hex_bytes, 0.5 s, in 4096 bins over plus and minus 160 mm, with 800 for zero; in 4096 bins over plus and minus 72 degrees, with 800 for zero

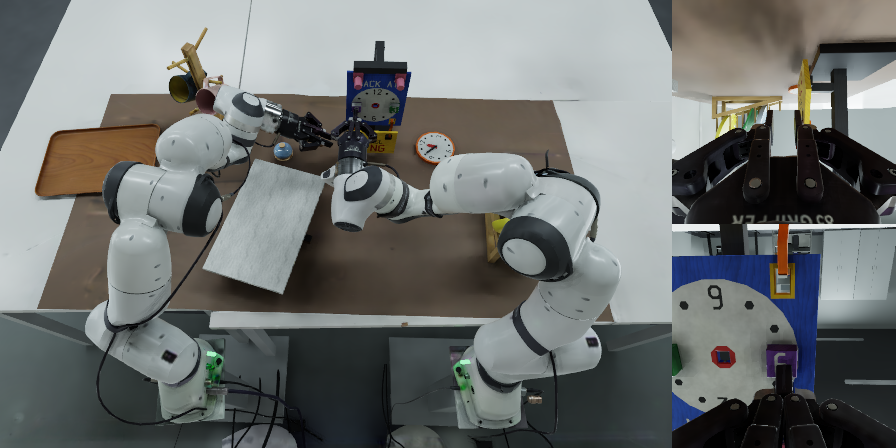R 49 900 781, 8 -2 100, -100 -1 8, 1. L -27 1033 798, 88 47 -7, 8 -1 100, 24. Camera 1145, 0 90 44, 100 0 0

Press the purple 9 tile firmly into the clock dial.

8077E8875800800800FFF800800800800800800BAD
